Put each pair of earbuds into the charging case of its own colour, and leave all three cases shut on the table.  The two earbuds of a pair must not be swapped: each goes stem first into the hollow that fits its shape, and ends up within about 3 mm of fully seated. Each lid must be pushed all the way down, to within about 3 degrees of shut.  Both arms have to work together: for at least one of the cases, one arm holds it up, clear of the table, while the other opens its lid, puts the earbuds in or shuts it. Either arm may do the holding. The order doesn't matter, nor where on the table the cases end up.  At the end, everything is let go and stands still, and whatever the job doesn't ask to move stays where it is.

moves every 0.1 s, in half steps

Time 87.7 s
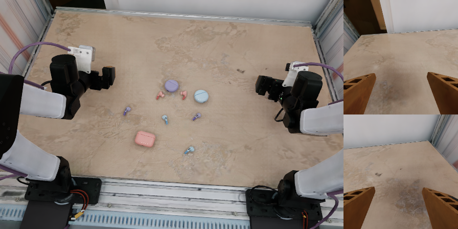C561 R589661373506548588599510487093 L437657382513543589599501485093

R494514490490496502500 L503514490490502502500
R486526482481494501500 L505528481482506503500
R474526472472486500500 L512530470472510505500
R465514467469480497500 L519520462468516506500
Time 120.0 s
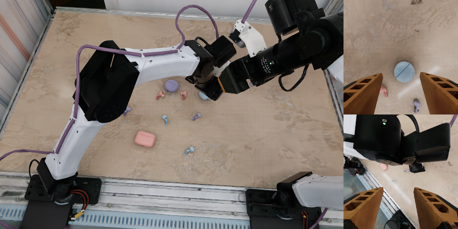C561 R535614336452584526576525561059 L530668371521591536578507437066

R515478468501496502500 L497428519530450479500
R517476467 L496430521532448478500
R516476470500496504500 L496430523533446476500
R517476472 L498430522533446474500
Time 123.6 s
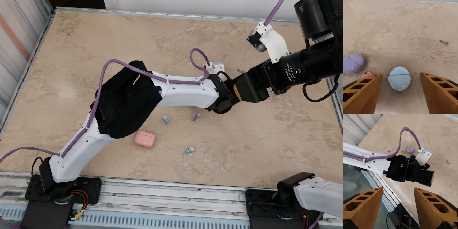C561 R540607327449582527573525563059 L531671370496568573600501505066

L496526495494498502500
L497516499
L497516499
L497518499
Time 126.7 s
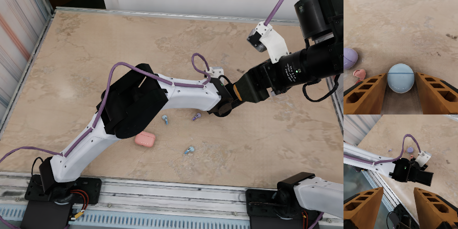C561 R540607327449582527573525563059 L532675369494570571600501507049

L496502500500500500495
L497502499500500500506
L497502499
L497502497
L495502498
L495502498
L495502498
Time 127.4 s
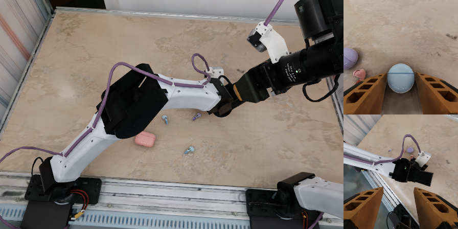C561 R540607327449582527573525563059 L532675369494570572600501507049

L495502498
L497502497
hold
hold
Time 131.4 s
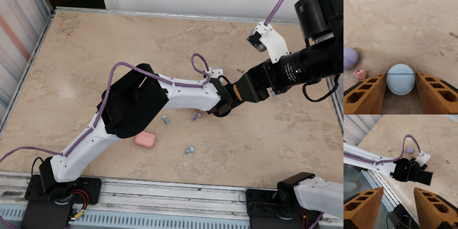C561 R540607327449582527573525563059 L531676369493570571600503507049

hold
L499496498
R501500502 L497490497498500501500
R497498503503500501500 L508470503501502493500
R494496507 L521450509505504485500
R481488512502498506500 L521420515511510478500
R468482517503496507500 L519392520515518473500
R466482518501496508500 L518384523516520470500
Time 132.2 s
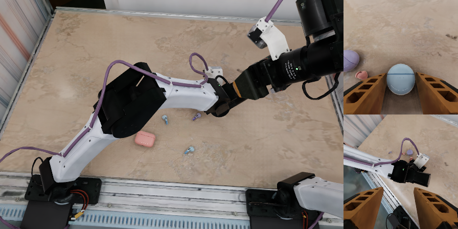C561 R539605329448580529573524564059 L531673370496569573600501504049

R451480524500496511495 L506368526520526468500
R439478524496494512495 L497366525522532468500
R436476523496494512500 L490384517521534472500
R432474525497494514495 L490380517526536473500
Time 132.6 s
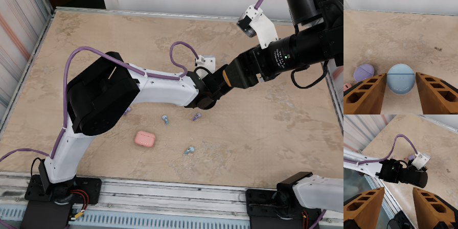C561 R532602333444578529571526566053 L525662373508563577600494494049

R430476524495494515495 L489378515529538471500
R433476520495494515500 L487382510529536471500
R427476523495494515500 L482376509533536470500
R425476522494494517500 L481370507537536468500
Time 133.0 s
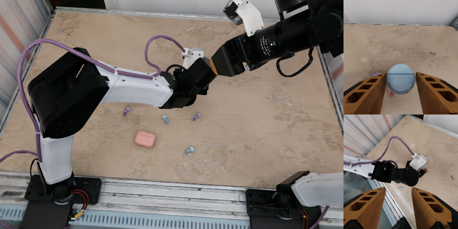C561 R524598337440575528568529567050 L517653374520555581598491482049

R426478519496494517500 L482378503537536468500
R424480520494494517495 L478374500539536467500
R422478520494494517495 L475370497542536466500
R426478519495494515500 L476376494541534468500
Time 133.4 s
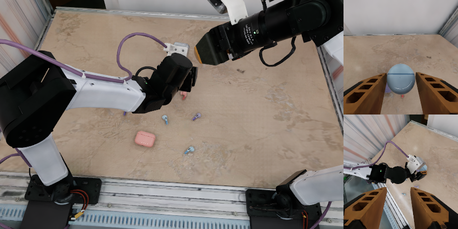C561 R515595341435571528566533568045 L507646374531544584595488471049

R424480520496494517500 L475370491547532466500
R421480519496494517500 L473368485549534465500
R427484516495496515500 L475376482546532469500
R422484520495496515495 L471370477549532467500
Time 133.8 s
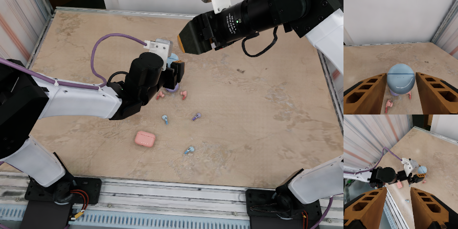C561 R507592344431567527563537568044 L499638374540530586592486463049

R419484519496496517495 L471364471556532467500
R428486518495496515500 L472376468551530471500
R426488519495496515500 L469370461555530471500
R422486520496496517500 L466366453560532472500
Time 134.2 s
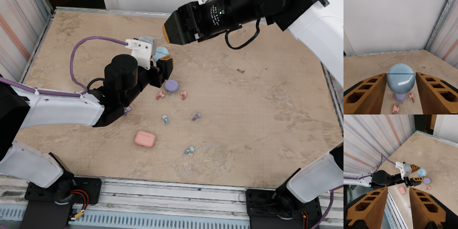C561 R499589348428564527561540568040 L491630372547515587588485455049

R427488516498494516500 L470376452556530473500
R424490515498494516500 L469374444559530476500
R422488514498494516500 L467372434563530479500
R427488512497494514500 L469382433559528481500
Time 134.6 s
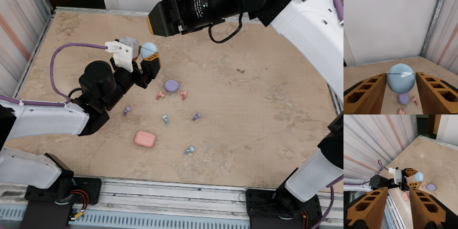C561 R490587351424559527558543569040 L483623368552498585584487448049

R423492513495494515500 L464384426562528484500
R422494514495494515500 L462388416566528487500
R429496511495494515500 L469402422558524490500
R428502507494494513500 L469406418557522492500
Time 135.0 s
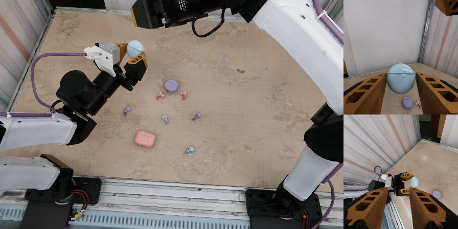C561 R483586354421555527556546569040 L476616363556482581581493442049

R427506506494494511500 L468412416558520494500
R431516504493494509500 L468428420552518496500
R438530501491492506500 L477434427547516499500
R452544500491492499500 L493440438540516499500
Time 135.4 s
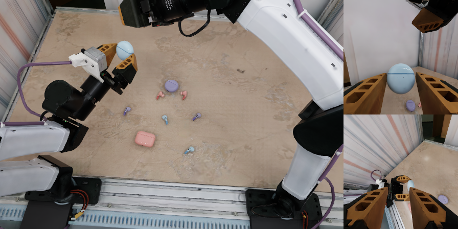C561 R477587355419553526554549569040 L470612358557472578580499441049

R461550499492492497500 L497444445534516499500
R464548495492492497500 L502452452530514499500
R467550492491492495500 L504456455528512500500
R468554491491492495500 L504460457526512500500
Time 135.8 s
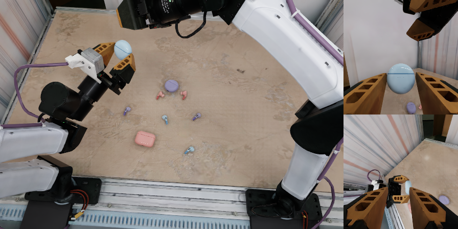C561 R475589355420554525554549568040 L470610357558469576580501440049

R469558493491492493500 L504462457525512499500
R470556495491492493500 L503464464523510499500
R471550492491492495500 L502472473517508500500
R471552492491492493500 L502480484511506500500
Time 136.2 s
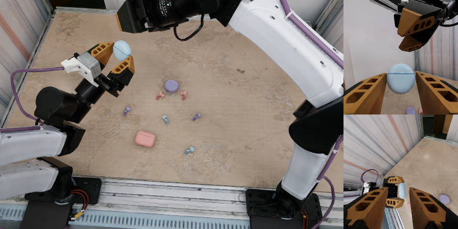C561 R475591356420556524555549568040 L470606352561462570577507436049

R473550491493492494500 L500492494
R473548491493492494500
R472548490493492494500 L500508504
R473542491493492494500 L500510506
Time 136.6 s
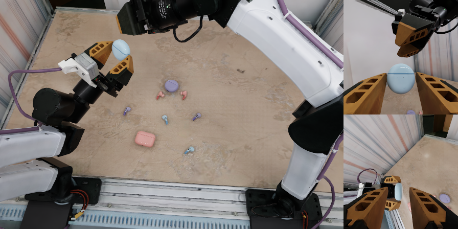C561 R475593355421557523555549567040 L470604351562460568576509436049

R473542491494492496500 L500510506
R474542493494492496500 L500510506
R475540491494492496500 L500508506
R475538491494492496500 L500508504
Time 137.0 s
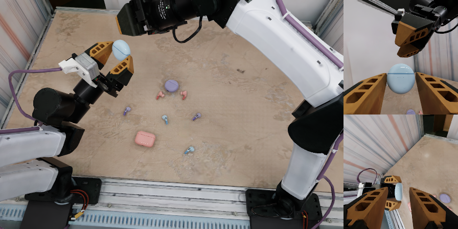C561 R474593355421557523555549567040 L470605351562460568576509436049

R475538491494492496500 L500506504
R477534492494492496500 L501506504
R485524495497494497500 L501506504
R495508498 L501506502
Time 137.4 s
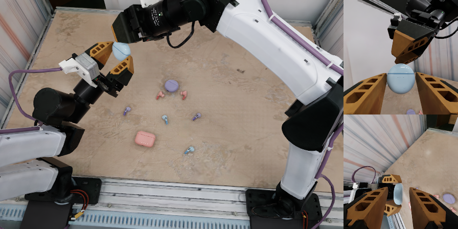C561 R471599354422560519554550567040 L470605351562461568576509436049

L501506502
R499492498 L501504502
R502494499 L501504502
R502494499
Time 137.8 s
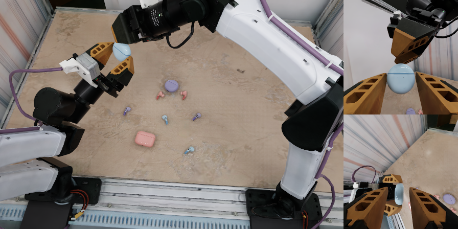C561 R471599354422559518554550568040 L470605352562462568576508436049

R502494499
R502494499
R502494499
R502496499
R502496499
R502496499
R504498494
R509502490499500498500
R506506489
R503502486499498498500
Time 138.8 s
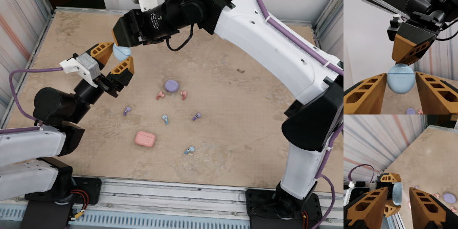C561 R471602354423561517554550567040 L471606352562462568576508436049

R503494486
R502492488
R503496490500500500500
R503498490
